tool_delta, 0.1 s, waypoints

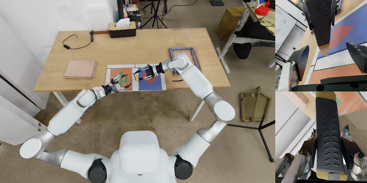R -27 769 617, -92 39 -6, 31 62 -72, 37. L -70 793 611, 80 16 58, 32 70 -64, 60. Camera 886, -1 84 55, 100 2 0

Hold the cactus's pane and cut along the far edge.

R499497497498498497463 L504490502500501495501
